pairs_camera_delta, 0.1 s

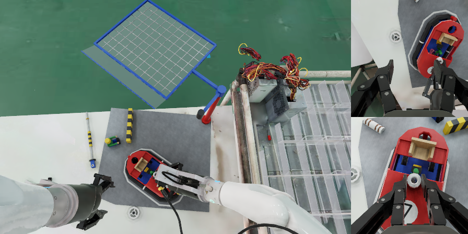R -68 212 775, -65 4 76, 33 -88 33, 23. L -189 228 593, 6 32 95, 23 -93 30, 63. Camera 918, 4 -34 -94

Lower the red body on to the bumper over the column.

R: position x=-1 y=+2 z=+0 rotation rx=-0.2 ry=+0.1 rz=-0.1 grip=-23 | L: position x=+0 y=+0 z=+0 rotation rx=+0.1 ry=+0.0 rz=+0.0 grip=+1
